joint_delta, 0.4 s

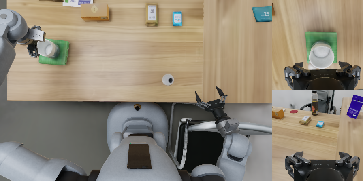R joints -121 73 71 135 20 -31 -37, 303 -336 185, 79 22 -57, 27 -96 0, 102. L joints 144 30 -87 -74 -4 8 73, 523 494 167, 3 17 -99, -99 13 0, 102. Camera 315 9 1061, -3 0 -100, 0 -100 0

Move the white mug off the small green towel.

L517501502494498510482500
